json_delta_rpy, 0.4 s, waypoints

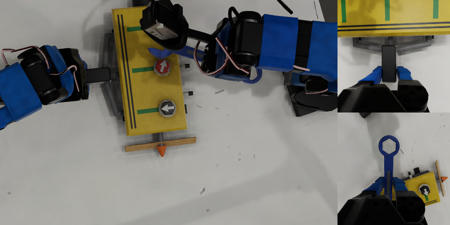R 48 -155 86, 0 1 -100, -88 48 0, 14. L 72 16 30, 7 -26 -96, -99 13 -11, 20. Camera 1 -5 717, 0 -13 -99, -24 -96 12

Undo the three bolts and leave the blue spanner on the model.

{"right": {"position": {"x": -21.5, "y": 17.1, "z": 0.4}, "rotation": {"roll": 0.0, "pitch": 0.2, "yaw": -6.4}, "grip": 0.00}, "left": {"position": {"x": 0.2, "y": 0.1, "z": 0.0}, "grip": 0.00}}
